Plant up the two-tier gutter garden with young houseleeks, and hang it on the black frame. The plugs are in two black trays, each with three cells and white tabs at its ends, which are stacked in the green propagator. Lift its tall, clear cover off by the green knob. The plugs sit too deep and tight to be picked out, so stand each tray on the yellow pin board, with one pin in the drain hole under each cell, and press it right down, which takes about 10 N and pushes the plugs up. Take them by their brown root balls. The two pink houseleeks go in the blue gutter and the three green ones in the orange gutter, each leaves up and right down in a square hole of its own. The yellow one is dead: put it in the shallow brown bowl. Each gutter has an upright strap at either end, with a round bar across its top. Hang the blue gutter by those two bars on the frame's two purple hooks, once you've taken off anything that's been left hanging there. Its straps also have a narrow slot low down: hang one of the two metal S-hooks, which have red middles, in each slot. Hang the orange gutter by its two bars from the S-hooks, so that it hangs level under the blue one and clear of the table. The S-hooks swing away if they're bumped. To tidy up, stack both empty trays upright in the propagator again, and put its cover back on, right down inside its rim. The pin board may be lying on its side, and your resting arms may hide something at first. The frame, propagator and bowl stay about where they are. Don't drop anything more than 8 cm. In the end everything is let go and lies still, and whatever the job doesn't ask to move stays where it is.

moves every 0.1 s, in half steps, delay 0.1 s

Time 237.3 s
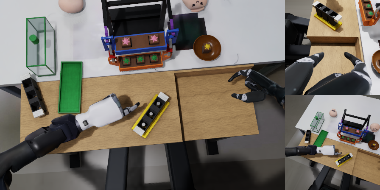C577 R570714309426566490488502599040e631651244 L486731298542573553587451499072e399696242

L539494478531518512500
L539494476529520513500
L537494478529518513500
L539492482531518514500
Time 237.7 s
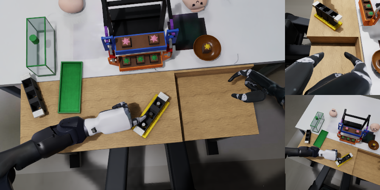C577 R570714309426566490488502599040e631651244 L493731293543565563590463477072e401696245

L539494480531518514500
L539494480531518514500
L537494482527518511500
L527492489516512505500
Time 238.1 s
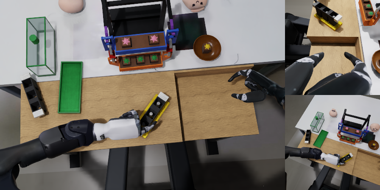C577 R570714309426566490488502599040e631651244 L500731289545555571589480459072e404695248

L516500501508504500500
L510510506
L508516508502500502500
L508514506
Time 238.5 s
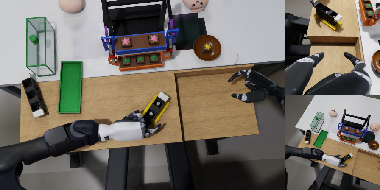C577 R570714309426566490488502599040e631651244 L503732289547551572587484454072e406696250

L508514506502502500500
L508514504
L508514504502502500500
L506508502
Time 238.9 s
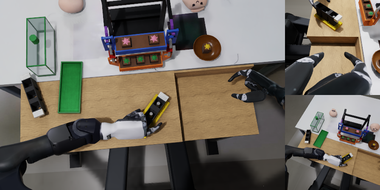C577 R570714309426566490488502599040e631651244 L504734290547551572587486453072e408697251

L504502502
hold
hold
hold
L504512504
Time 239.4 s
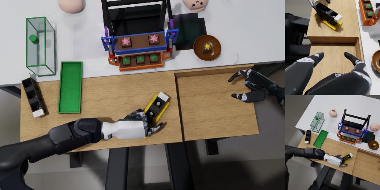C577 R570714309426566490488502599040e631651244 L505735290547550572587486453072e409698251

L506520508
L506522506
L506518504
L506514504
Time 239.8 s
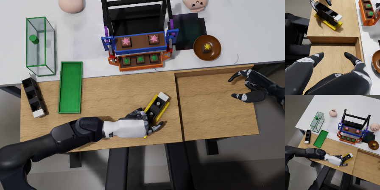C577 R570714309426566490488502599040e631651244 L505738292547550572587486453072e410700252

L506514504
L506514504
L506514504
L506514504
